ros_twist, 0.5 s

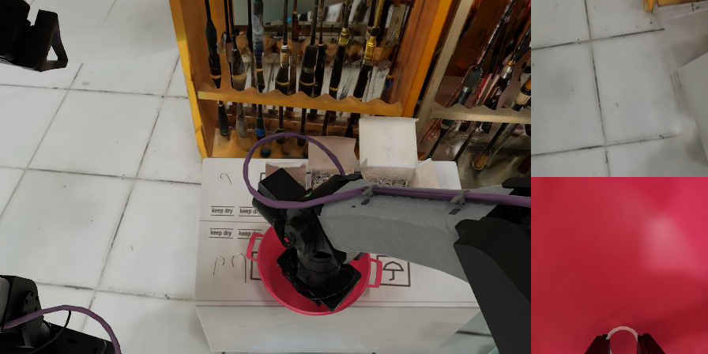R 197 -51 16, 7 -5 -100, -46 -89 1, 10. L 275 362 312, 48 2 -88, 2 -100 -2, 90. Camera -73 -47 676, 56 16 -82, 27 -96 0

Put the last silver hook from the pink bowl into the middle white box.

right_twist: {linear: {x: 0.036, y: 0.005, z: 0.098}, angular: {x: -0.03, y: 0.01, z: 0.01}}
right_gripper: {position: 0.004}
left_twist: {linear: {x: 0.000, y: 0.000, z: 0.000}, angular: {x: 0.00, y: 0.00, z: 0.00}}
left_gripper: {position: 0.090}
